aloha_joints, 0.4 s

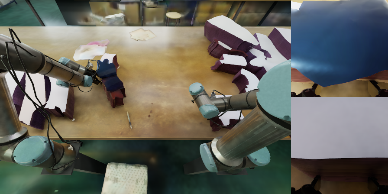R joints 97 -84 148 -146 -124 -76, 289 -456 12, -5 -57 -82, -100 9 0, 87. L joints 81 -56 116 -172 -121 -128, 605 372 14, 23 -56 -80, -92 -39 0, 88. Camera -112 -2 762, 58 0 -81, 0 -100 0
[1.419, -0.980, 2.024, -2.993, -2.107, -2.231, 1.00, 1.686, -1.460, 2.574, -2.548, -2.167, -1.328, 1.00]

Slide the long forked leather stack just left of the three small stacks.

[1.413, -0.947, 1.927, -2.874, -2.140, -2.125, 1.00, 1.575, -1.471, 2.634, -2.672, -2.178, -1.463, 0.99]
